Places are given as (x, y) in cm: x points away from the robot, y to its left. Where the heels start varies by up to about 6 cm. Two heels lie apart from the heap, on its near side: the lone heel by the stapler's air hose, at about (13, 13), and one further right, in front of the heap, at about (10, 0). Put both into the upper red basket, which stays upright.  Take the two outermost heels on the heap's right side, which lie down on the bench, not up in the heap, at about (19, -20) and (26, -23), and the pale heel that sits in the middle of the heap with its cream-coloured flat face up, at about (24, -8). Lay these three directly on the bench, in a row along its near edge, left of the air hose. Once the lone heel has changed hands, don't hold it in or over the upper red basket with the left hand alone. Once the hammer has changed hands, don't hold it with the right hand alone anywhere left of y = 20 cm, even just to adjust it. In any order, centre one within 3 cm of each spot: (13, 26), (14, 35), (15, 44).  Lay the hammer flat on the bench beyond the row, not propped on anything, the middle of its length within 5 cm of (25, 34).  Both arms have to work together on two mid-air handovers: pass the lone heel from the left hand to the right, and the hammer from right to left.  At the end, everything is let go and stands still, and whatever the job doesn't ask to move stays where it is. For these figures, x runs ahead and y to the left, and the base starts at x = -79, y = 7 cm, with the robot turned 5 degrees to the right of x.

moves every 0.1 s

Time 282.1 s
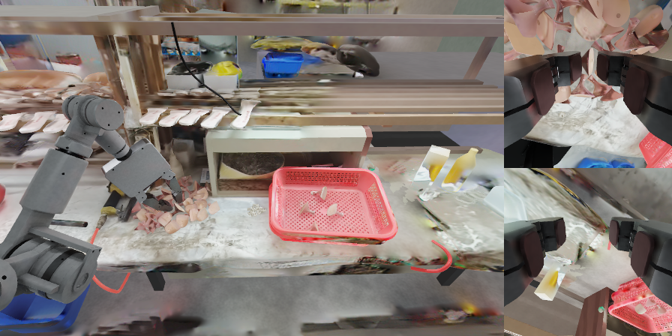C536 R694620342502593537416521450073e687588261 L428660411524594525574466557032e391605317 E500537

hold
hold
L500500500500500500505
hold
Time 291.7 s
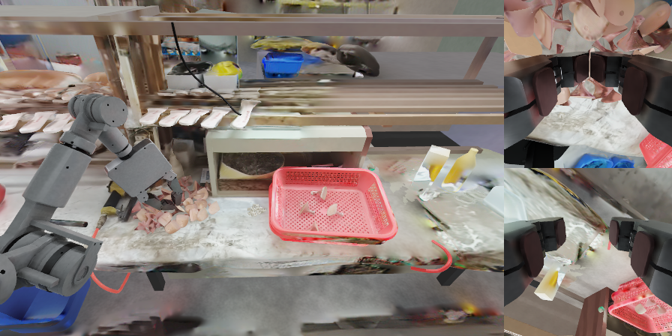C536 R694620342502593537416521450073e687588261 L429663411525595521574468558015e391602319 E500537

L501502501
L501502501499500500500
L501502501
L501501501498501500500
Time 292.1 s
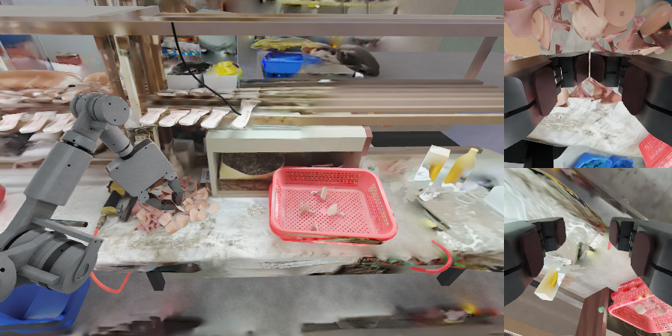C536 R694620342502593537416521450073e687588261 L429663412525595519574468559015e392601320 E500537

L501502501
L500502501
L501503500499500500500
L501502501
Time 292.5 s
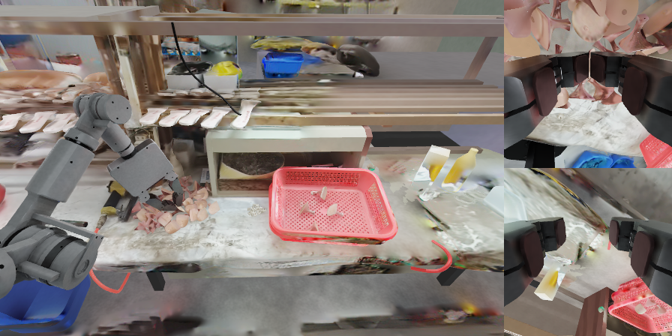C536 R694620342502593537416521450073e687588261 L429664412525595518575469559015e392599321 E500537

L501502501498500500500
L501502501
L501501501
L500502500
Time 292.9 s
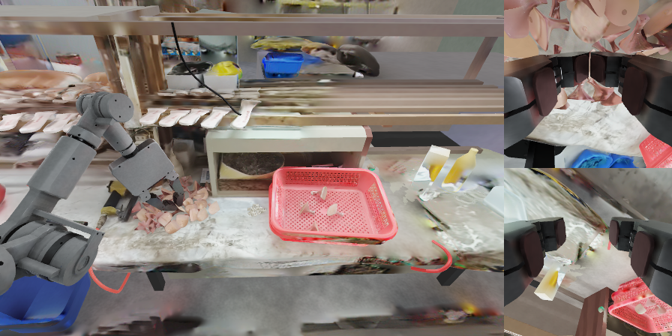C536 R694620342502593537416521450073e687588261 L429665412525595516575470560015e392597321 E500537

L500502500499500499500
L501502500
L501502501
L501503501
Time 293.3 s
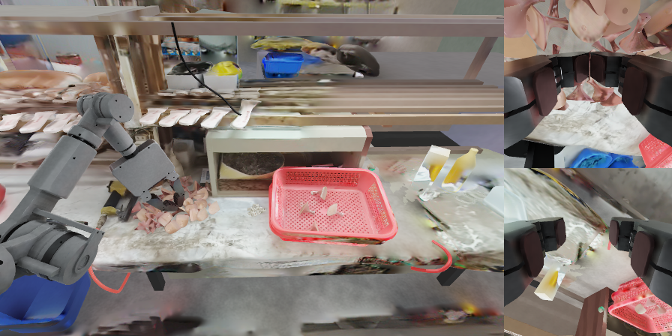C536 R694620342502593537416521450073e687588261 L430666412526595516574470560015e392597322 E500537

L500500500
L500500500
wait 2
L499500499499498502500
L499500499498497503500
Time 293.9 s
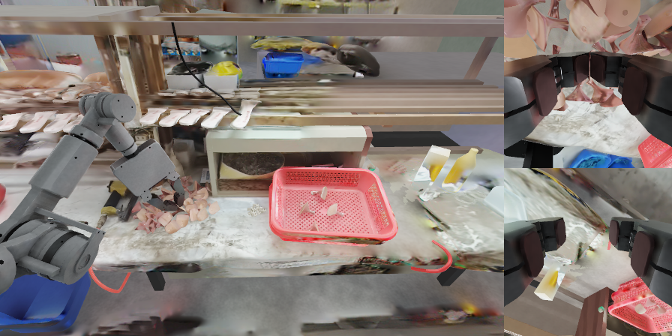C536 R694620342502593537416521450073e687588261 L430666413525596515574471561015e393596322 E500537

L499499499498497504500
L499499499498497504500
L499499499499497503500
L498500499498492503500
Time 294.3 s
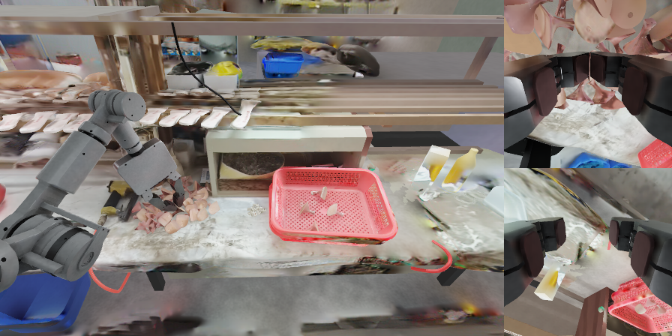C536 R694620342502593537416521450073e687588261 L429666412518597514571477567015e396593323 E500537

L499500499497488504500
L500499500498491503500
L501499500499493504500
L499500500499492505500
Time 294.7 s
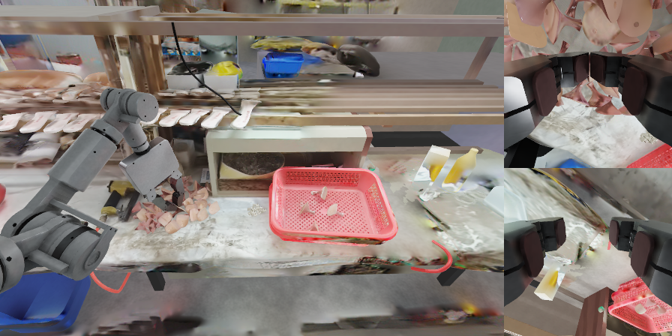C536 R694620342502593537416521450073e687588261 L428665412511598514562483577015e400592324 E500537

L501500499499492505500
L500500499499492506500
L501500498498489506500e509486505
L501500498497485507500e512480506
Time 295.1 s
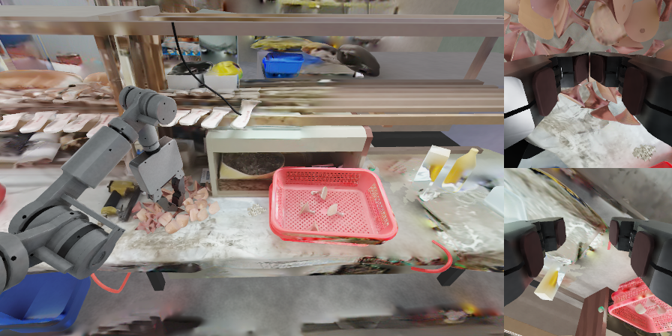C536 R694620342502593537416521450073e687588261 L428665411500599512549490587015e405588325 E500537

L499500499498491505500
L500499499499492502500
L500500498499487501500
L500500500500500500500
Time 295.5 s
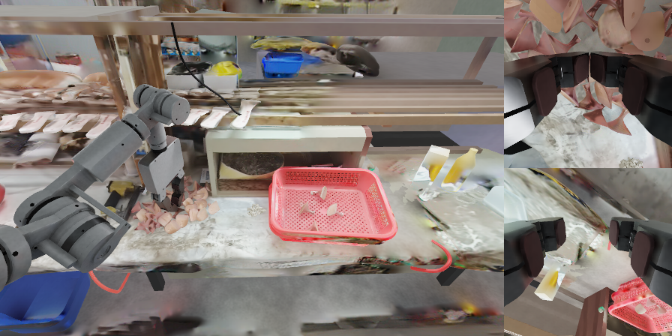C536 R694620342502593537416521450073e687588261 L428665411495599510538493592015e409583326 E500537

L500500500500500500500
L498501500500495500500
L500500499
hold
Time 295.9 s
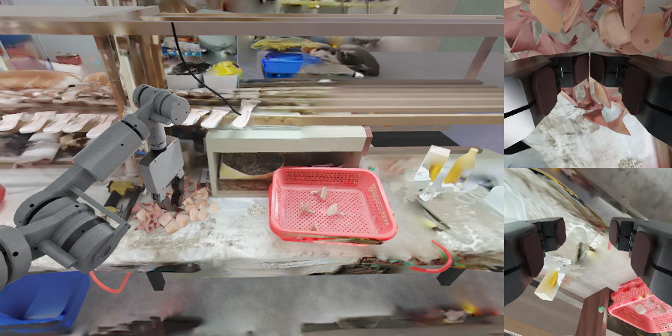C536 R694620342502593537416521450073e687588261 L428665411495599510536493593015e409583326 E500537

hold
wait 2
L500500499499496500500
L501500499499493500500
L501499498499493500500
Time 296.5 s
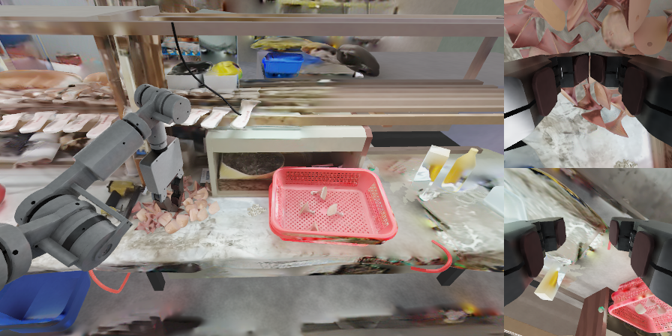C536 R694620342502593537416521450073e687588261 L428666410494599508530494595015e410582326 E500537

L500500498500492500500
L500500498500491499500e494500501
L500500498500493499500e492498502
L497499499501497500509
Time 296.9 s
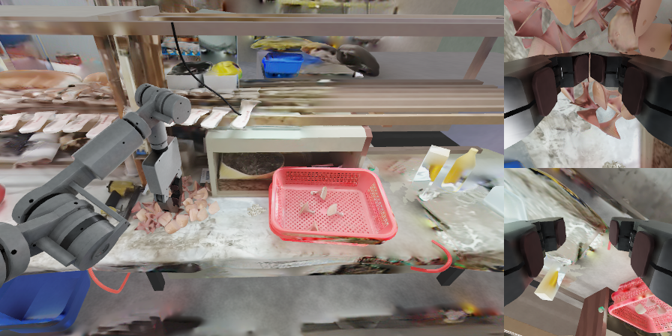C536 R694620342502593537416521450073e687588261 L429665409495600508519493598018e409582326 E500537

L499498500502500500509
L500499500503500500500
L500499499503500501500
L500499499503500501500
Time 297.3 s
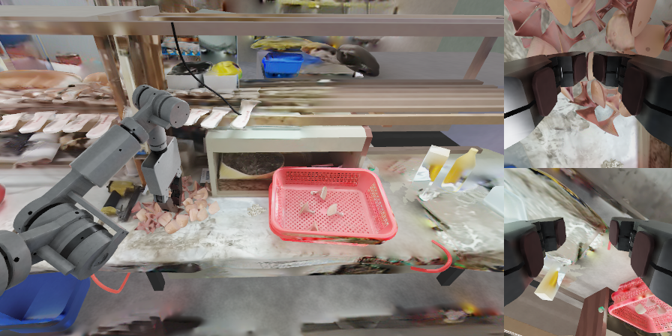C536 R694620342502593537416521450073e687588261 L429664410494599512519489597022e407587325 E500537

L500498500503500500500e489511498
L500499499503500500500e487510498
L498498500503500501500
L499499499503500501500
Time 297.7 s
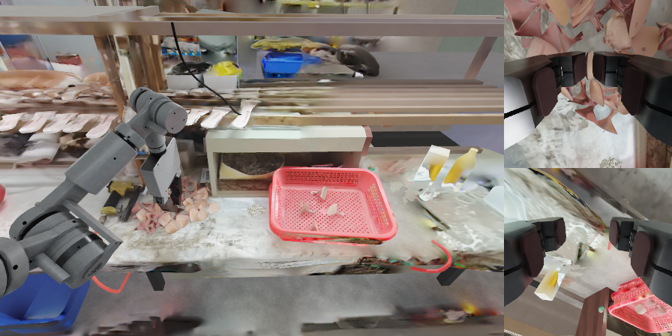C536 R694620342502593537416521450073e687588261 L429663410493598517519485597022e404591324 E500537

L500498499503500500500
L500499499503500500500
L500499500503500500500
hold
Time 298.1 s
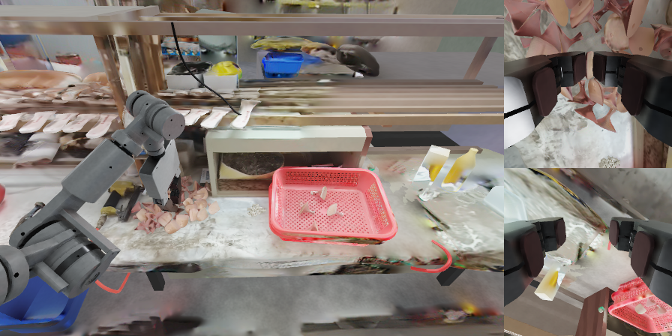C536 R694620342502593537416521450073e687588261 L429662409494598521519480596022e402596323 E500537

L500499500e493500501
L500498500501500501500e492499501
L498497500
L499497499501500500500
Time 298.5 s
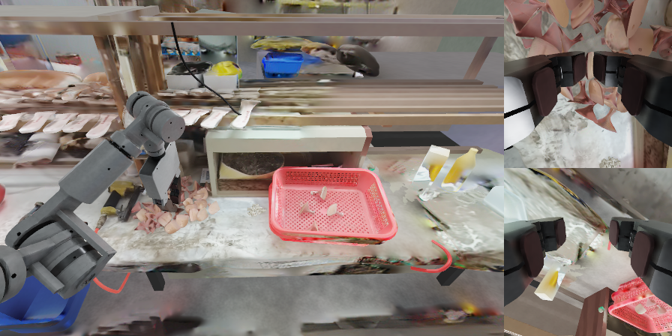C536 R694620342502593537416521450073e687588261 L429661409493597522519480596022e400596323 E500537

L500498499502500500500
L500498500
hold
L500498500501500500500
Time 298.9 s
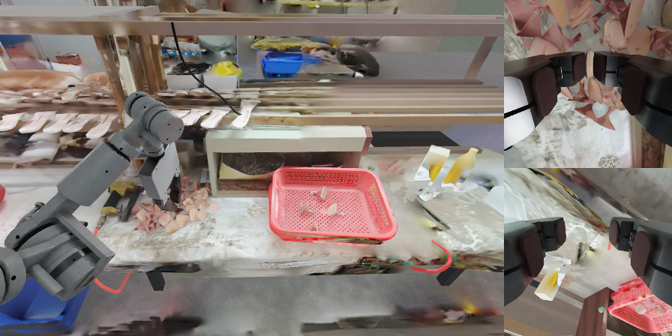C536 R694620342502593537416521450073e687588261 L429660409493597524520478595022e400597322 E500537

L500497500
L499498499501500500500
L500498499e493501500
L500498499501500500500e493501500
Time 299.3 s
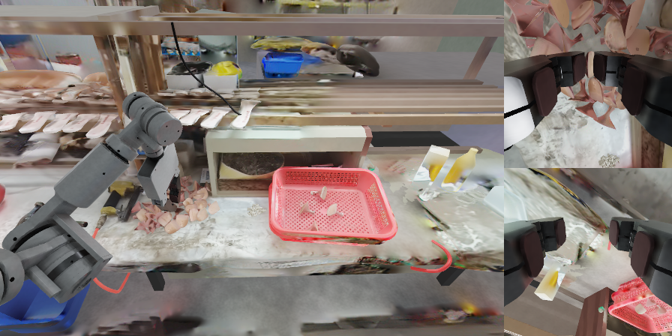C536 R694620342502593537416521450073e687588261 L429660409493597525519477595022e399597322 E500537

L498498500502500501500
L500498500
hold
L500499500500508501508
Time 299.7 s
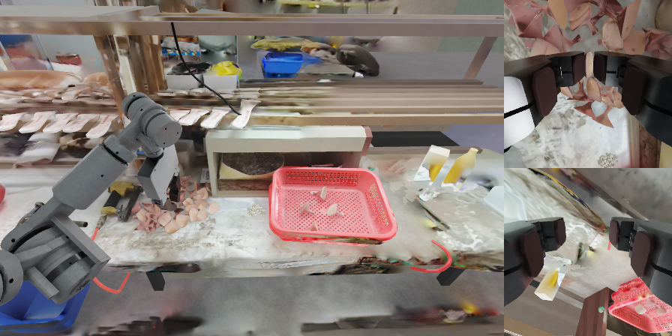C536 R694620342502593537416521450073e687588261 L429659409492596527522475594027e397598322 E500537

L500498500499515503508
L498499500499509502500
L499498500499510502500
L500498500499516503500
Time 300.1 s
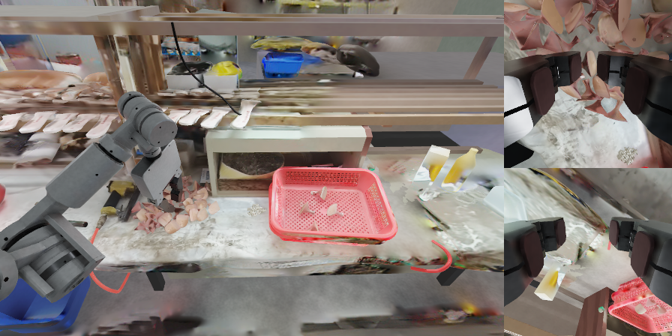C536 R694620342502593537416521450073e687588261 L429659408494596526541478589031e394597322 E500537

L499497500499517504514
L500498500499517504517
L500498500499517503505
L499498500498517503500
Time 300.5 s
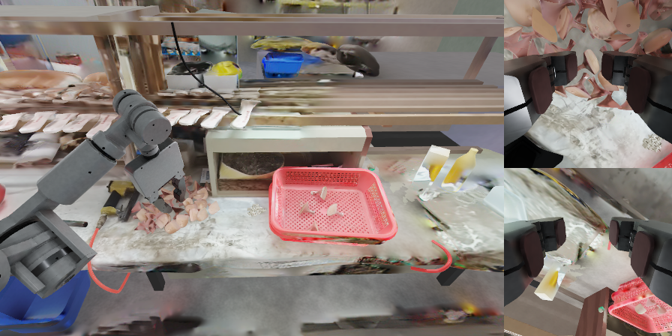C536 R694620342502593537416521450073e687588261 L429658408496597526564482575045e390594323 E500537

L499497501498518503520
L499497501498518503523
L499498500498517503506
L499499500497517502500
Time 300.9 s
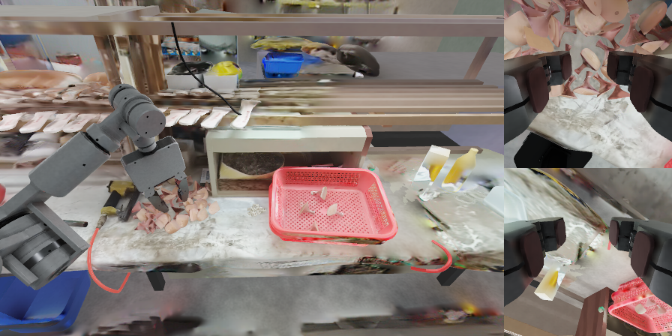C536 R694620342502593537416521450073e687588261 L430657408499597523583488554065e388590324 E500537

L499499501496517502500
L499498501496517502500
L500498501497517501500
L500499501497517501500e505491503
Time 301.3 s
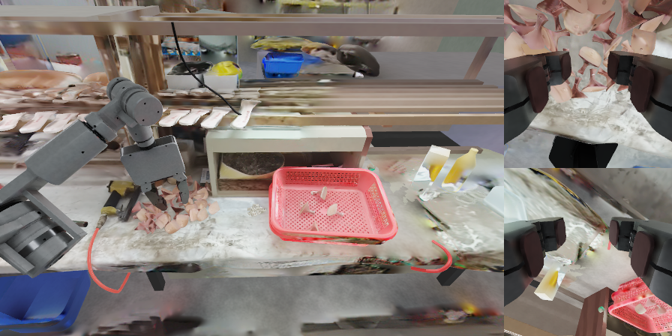C536 R694620342502593537416521450073e687588261 L429657408502598518595492531066e387584326 E500537

L499499500496517501500e508490503
L502499499496517501500
L501499500498517501500
L500499501499517501500
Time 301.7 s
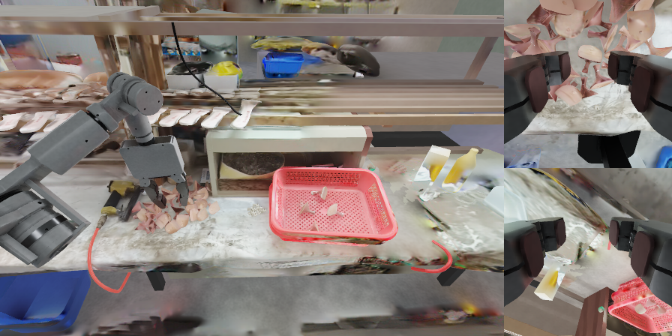C536 R694620342502593537416521450073e687588261 L430657408505599512600495504066e389580327 E500537

L499500501501517501500
L500500500503517501500
L500501500503517501500e496511497
L499502499503517502500e498511497
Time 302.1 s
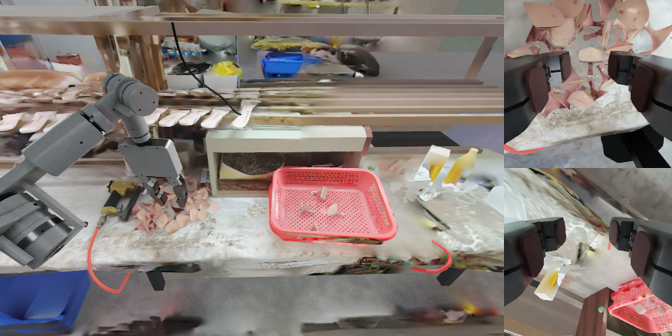C536 R694620342502593537416521450073e687588261 L429656409506599515598497478065e387580327 E500537

L501501499501510501500
hold
hold
hold
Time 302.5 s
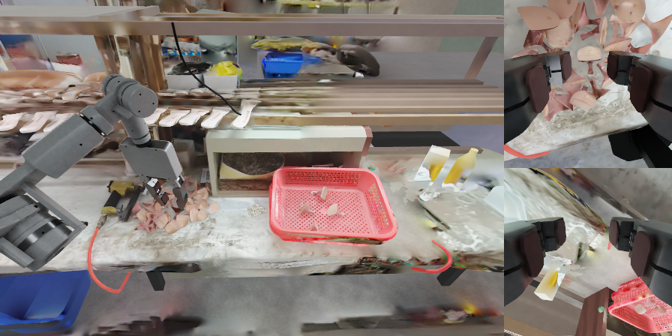C536 R694620342502593537416521450073e687588261 L429657408506599515596498473064e386581327 E500537

hold
hold
hold
hold
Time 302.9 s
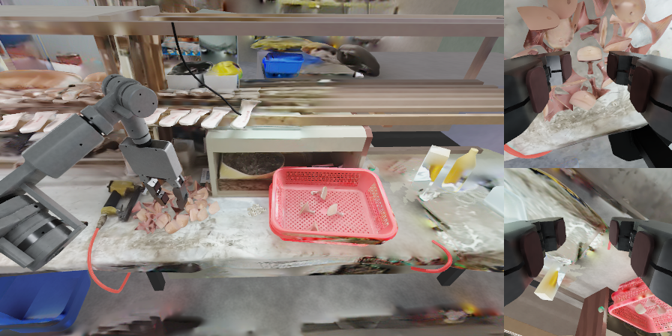C536 R694620342502593537416521450073e687588261 L429657408506599515596498473065e386581327 E500537

hold
hold
hold
hold
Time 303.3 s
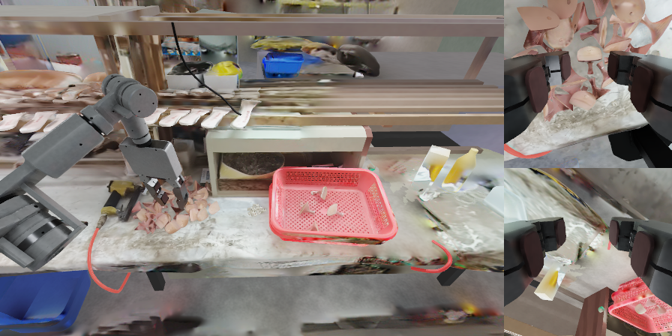C536 R694620342502593537416521450073e687588261 L429657408506599515596498473066e386581327 E500537

hold
hold
hold
hold
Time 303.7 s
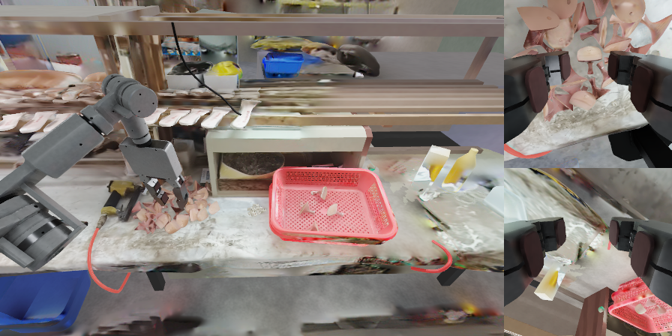C536 R694620342502593537416521450073e687588261 L429657408506599515596498473066e386581327 E500537

hold
hold
hold
hold
